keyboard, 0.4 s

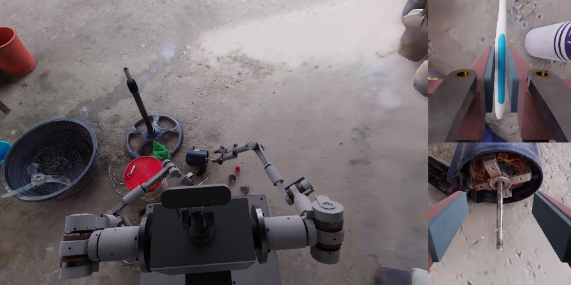R -30 1391 726, -67 72 16, 17 -6 98, 58. L -157 1393 520, 34 94 -5, 68 -28 -68, 9. Camera 1502, -2 86 51, 100 2 0

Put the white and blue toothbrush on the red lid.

L> a56 r76 s2 x9
